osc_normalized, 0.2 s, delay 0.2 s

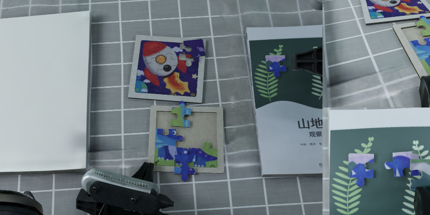R 352 -205 57, 40 3 -92, 2 -100 -2, 7. L 210 50 14, 88 -23 -42, -26 -97 -1, 0. Camera -25 19 711, 43 2 -90, 1 -100 -2

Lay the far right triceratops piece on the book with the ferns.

[0.025, -0.078, -0.030, 0.000, 0.000, 0.000, 0.98, 0.000, 0.000, 0.000, 0.000, 0.000, 0.000, 1.00]
